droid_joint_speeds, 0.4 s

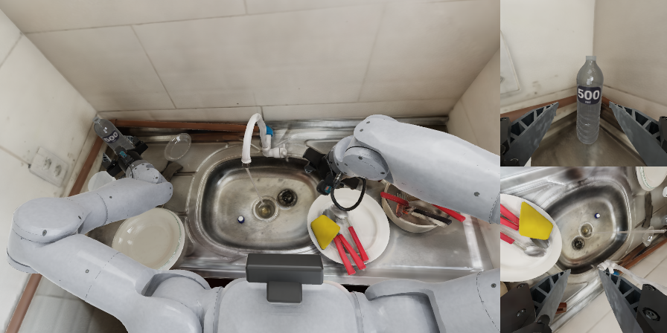R joints -101 56 115 -127 39 -14 39, 332 -82 206, 24 32 -92, 42 81 40, 43. L joints 139 30 -96 -105 -113 -46 66, 482 551 138, 65 75 -14, 75 -66 2, 81. Camera 1 -2 882, 47 12 -88, 4 -99 -11

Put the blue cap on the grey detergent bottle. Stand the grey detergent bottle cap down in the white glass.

[-0.55, 0.67, 0.52, 0.02, -0.50, 0.10, -0.51, 0.50, 0.32, -0.01, -0.27, 0.12, 0.29, -0.06, 0.23, 0.00]
